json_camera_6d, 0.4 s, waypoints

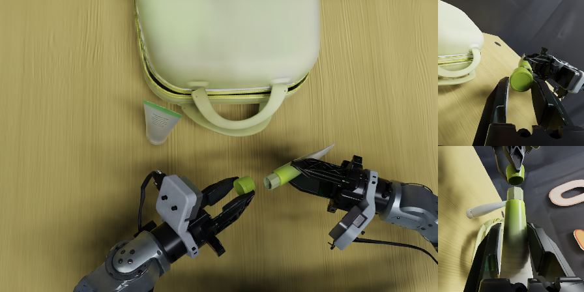R 107 35 697, -96 -28 -3, 19 -57 -80, 28. L 29 59 662, 79 -53 32, 60 56 -57, 25. Camera 841, 19 -23 -96
{"right": {"position": [0.107, 0.035, 0.697], "rotation": [-0.208, 0.771, -0.601, 0.192, -0.570, -0.799], "gripper": 0.028}, "left": {"position": [0.029, 0.059, 0.662], "rotation": [-0.121, -0.637, -0.762, 0.604, 0.562, -0.565], "gripper": 0.025}}

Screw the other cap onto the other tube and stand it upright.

{"right": {"position": [0.104, 0.033, 0.690], "rotation": [-0.197, 0.796, -0.573, 0.157, -0.551, -0.820], "gripper": 0.000}, "left": {"position": [0.039, 0.059, 0.662], "rotation": [-0.127, -0.637, -0.760, 0.587, 0.570, -0.575], "gripper": 0.000}}
